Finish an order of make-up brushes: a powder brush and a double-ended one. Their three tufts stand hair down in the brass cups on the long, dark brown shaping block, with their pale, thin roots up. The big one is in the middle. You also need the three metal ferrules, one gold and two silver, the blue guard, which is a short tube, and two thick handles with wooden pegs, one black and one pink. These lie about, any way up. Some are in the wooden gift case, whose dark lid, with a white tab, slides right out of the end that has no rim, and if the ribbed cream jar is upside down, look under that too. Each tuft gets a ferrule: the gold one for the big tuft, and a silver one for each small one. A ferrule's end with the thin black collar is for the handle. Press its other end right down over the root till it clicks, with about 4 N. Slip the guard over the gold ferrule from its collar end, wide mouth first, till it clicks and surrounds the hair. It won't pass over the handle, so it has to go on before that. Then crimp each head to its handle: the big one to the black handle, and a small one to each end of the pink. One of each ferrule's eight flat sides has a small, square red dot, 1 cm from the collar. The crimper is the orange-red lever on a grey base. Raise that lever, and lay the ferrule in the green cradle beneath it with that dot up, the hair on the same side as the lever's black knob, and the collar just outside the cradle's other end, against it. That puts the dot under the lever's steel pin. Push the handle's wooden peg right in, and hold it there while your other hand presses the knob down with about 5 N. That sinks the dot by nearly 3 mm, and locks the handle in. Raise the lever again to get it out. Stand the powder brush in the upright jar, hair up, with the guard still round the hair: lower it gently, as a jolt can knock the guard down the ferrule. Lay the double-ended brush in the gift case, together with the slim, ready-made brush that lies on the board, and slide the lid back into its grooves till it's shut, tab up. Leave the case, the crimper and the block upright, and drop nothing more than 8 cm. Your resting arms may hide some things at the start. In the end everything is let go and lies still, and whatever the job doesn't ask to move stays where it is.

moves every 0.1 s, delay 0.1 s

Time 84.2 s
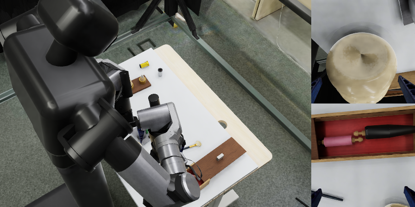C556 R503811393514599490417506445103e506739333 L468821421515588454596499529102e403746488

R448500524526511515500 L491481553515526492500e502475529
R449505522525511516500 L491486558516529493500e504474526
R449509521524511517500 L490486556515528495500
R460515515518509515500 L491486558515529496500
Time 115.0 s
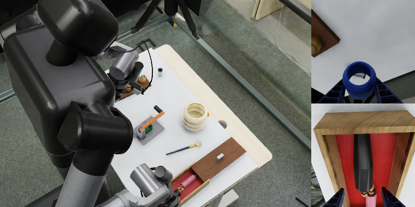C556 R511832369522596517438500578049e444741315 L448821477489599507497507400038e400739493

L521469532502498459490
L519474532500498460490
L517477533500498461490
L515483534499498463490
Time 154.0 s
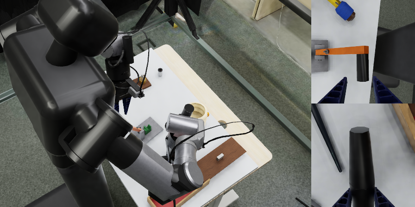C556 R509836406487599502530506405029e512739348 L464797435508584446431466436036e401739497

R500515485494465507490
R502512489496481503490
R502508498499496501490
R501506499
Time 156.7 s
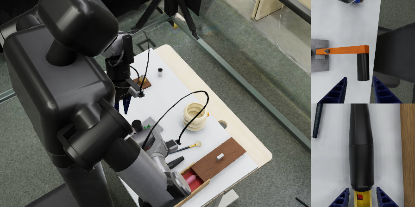C556 R502842397529595509557491418036e503744338 L464797435508584447431466436036e401739497

R494502496501500497500
R498500498
R497500499
hold
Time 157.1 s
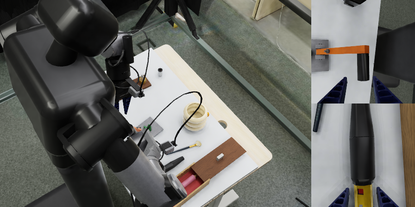C556 R500842396531594510557490418036e501746337 L464797435508584447431466436036e401739497

hold
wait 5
R500500500500500500465
R500500500500500500465
R500500500500500500479
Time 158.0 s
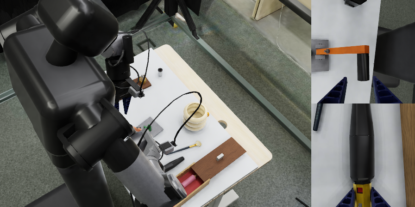C556 R500842396531594510557490418021e500746337 L464797435508584447431466436036e401739497

R500500500500500500480
R500500500500500500480
R501489501501501500490
R502478503502503500490
R510468516509513503490
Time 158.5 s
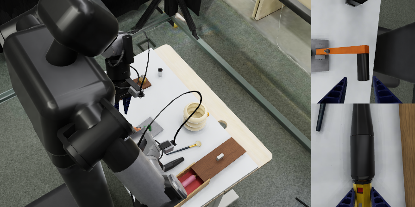C556 R500838396531594510555491417021e501744335 L464797435508584447431466436036e401739497

R516462529516521506490
R523461536520526508490
R523464538521529510490
R525466539521531512490e493500491
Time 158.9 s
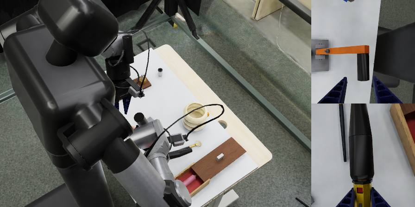C556 R507823410526593525520520404021e502742331 L464797435508584447431466436036e401739497

R525467540521530514490e490504494
R525469541521530515490
R525470540520530516490
R525471538519529518490
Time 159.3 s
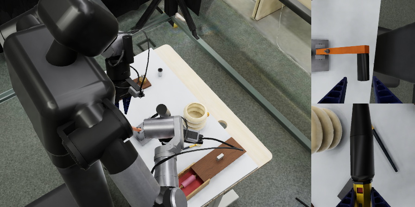C556 R516810427520588542470547417021e499744331 L464797435508584447431466436036e401739497

R526472539519528520490
R527473539518528521490
R527473539517527522490
R526473540517526524490
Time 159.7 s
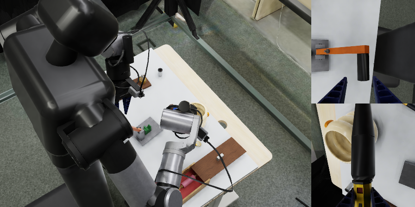C556 R526799443514580558427548452021e497748338 L464797435508584447431466436036e401739497

R526475539516525525490e492512531
R526477539515524527490e494510535
R526479539515524529490
R524485534512520524490
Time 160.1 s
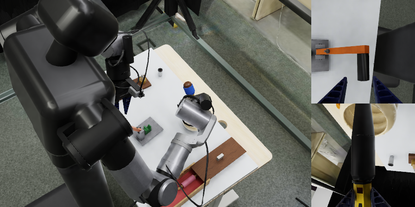C556 R535790459507569572402519492021e495751350 L464797435508584447431466436036e401739497

R519491528510515520490
R513497519507510515490
R510501512504506510490e508496506
R505501506502503504490e508496500
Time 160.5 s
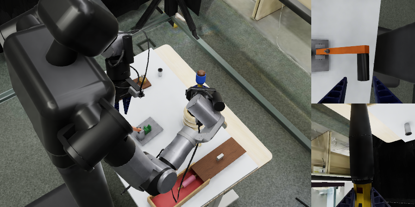C556 R540788468504562578401495509021e495751358 L464797435508584447431466436036e401739497

R503500501
hold
R502499500
R502499500
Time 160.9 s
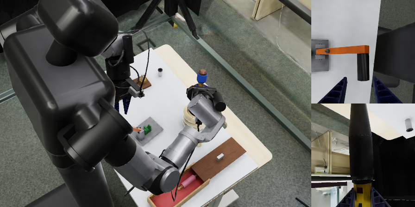C556 R541788468505562578401495510021e497751358 L464797435508584447431466436036e401739497

R502499500
R502499500
R502499500
R502499500
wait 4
R500507499
R500515498
R498527496
R496534496
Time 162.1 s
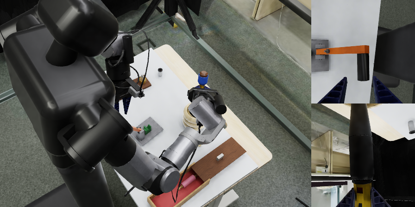C556 R542793468505561579400497509021e497751358 L464797435508584447431466436036e401739497

R497538496e500500500
R497538497e503499502
R499533496
R499527498
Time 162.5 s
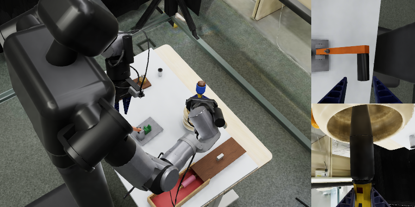C556 R541808466505562578401496509021e496751359 L464797435508584447431466436036e401739497

R498518501
R498512500
R499505501
Re504498499
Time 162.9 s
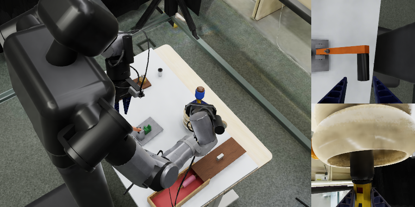C556 R541814466505562578401496510021e496751361 L464797435508584447431466436036e401739497

R499499502e504498498
hold
hold
hold
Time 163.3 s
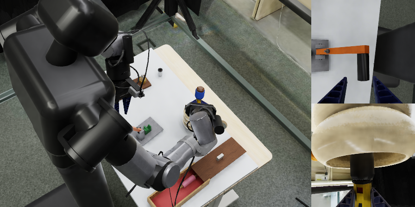C556 R541814466505562578401495510021e497751361 L464797435508584447431466436036e401739497

hold
R500501500500500501490
R500503501
R500504501
R499503502
R499503502
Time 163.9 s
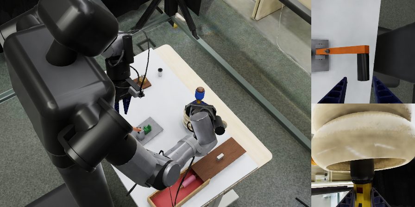C556 R541814466504562578401495510021e497750362 L464797435508584447431466436036e401739497

R499504501
R499504500e505497499
R499503499e505498497
R499503498
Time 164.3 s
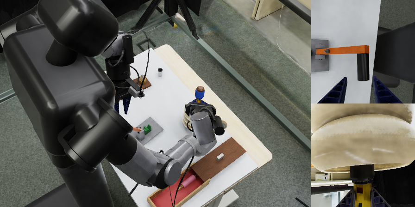C556 R541815467504561579401495510021e498750362 L464797435508584447431466436036e401739497

R499503498
R499503498
R499503498
R499503498
R499503498
R500500500
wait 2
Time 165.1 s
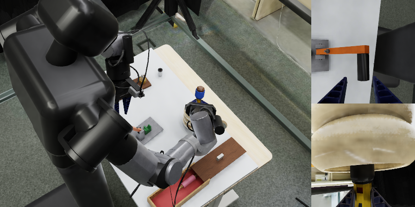C556 R541815468504562579401495510021e499750362 L464797435508584447431466436036e401739497

hold
hold
R500500499501500500527
R500500499501500500527
